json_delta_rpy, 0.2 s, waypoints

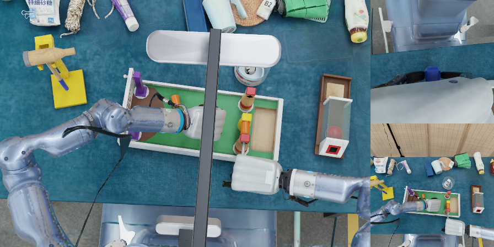R 209 -116 134, -16 20 -97, 8 98 19, 25, tips -6 96 114, -22 116 143, -25 79 89, -39 79 74, -58 82 68. L 375 -13 76, 17 16 -97, -8 -98 -17, 40, tips 4 92 125, 24 125 145, 24 77 86, 39 75 74, 56 75 66. Camera 32 7 1244, 28 2 -96, 6 -100 0

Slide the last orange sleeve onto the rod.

{"right": {"position": {"x": -0.1, "y": 0.0, "z": 0.0}, "grip": 0.00, "thumb": {"thumb_x": -0.1, "thumb_y": -0.3, "thumb_z": 0.5}, "index": {"index_x": 0.0, "index_y": -0.6, "index_z": -0.2}, "middle": {"middle_x": 0.0, "middle_y": 0.0, "middle_z": -0.1}}, "left": {"position": {"x": 17.3, "y": 14.7, "z": 9.6}, "rotation": {"roll": 0.0, "pitch": -0.4, "yaw": 4.7}, "thumb": {"thumb_x": -0.2, "thumb_y": 0.6, "thumb_z": -0.7}, "index": {"index_x": 0.0, "index_y": -0.1, "index_z": 0.0}}}
